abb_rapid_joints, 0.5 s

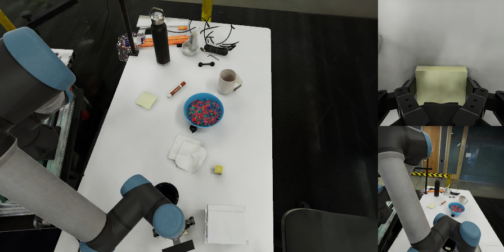R joints -225 -50 106 -147 -91 32, 512 -334 16, 0 -3 -100, -98 -22 1, 73. Camera 558 -362 878, 3 45 -89, 100 -7 0
MoveAbsJ [-225.2,-50.4,106.0,-147.1,-91.4,32.3], vmax, fine, tool0;
g_MoveTo 73.0;

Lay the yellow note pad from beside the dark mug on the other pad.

MoveAbsJ [-225.1,-53.5,106.1,-144.1,-91.4,32.3], vmax, fine, tool0;
g_MoveTo 33.0;
